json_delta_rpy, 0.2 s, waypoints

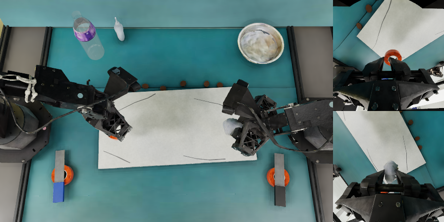R -12 -184 112, 13 30 -94, 88 -48 -3, 35. L 2 169 99, 0 -3 -100, -60 -80 3, 16. Camera -172 3 792, 29 1 -96, 0 -100 -1

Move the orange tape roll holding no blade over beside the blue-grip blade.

{"right": {"position": {"x": -34.3, "y": -23.1, "z": -4.1}, "rotation": {"roll": -1.5, "pitch": -0.2, "yaw": 4.2}, "grip": 0.00}, "left": {"position": {"x": -32.3, "y": 26.9, "z": -8.9}, "rotation": {"roll": 2.0, "pitch": 0.4, "yaw": -5.5}, "grip": 0.00}}
